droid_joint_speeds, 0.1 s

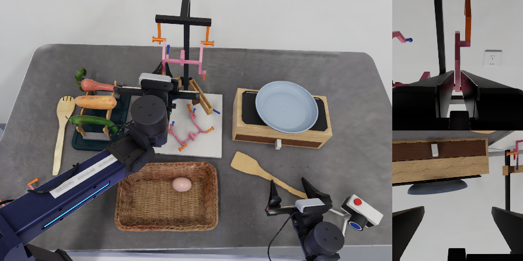R joints 6 0 -1 -8 -2 4, 239 -269 139, 97 15 -19, -13 99 9, 87. L joints -41 91 70 23 -39 2, 437 67 358, 100 -4 0, 4 100 0, 6. Camera -3 5 860, 48 -3 -88, 2 -100 4

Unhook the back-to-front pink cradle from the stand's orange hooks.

[0.50, 1.02, 0.41, 0.11, 0.50, 0.66, 0.45, 0.00, -0.03, 0.16, -0.20, -0.01, 0.00, 1.00]
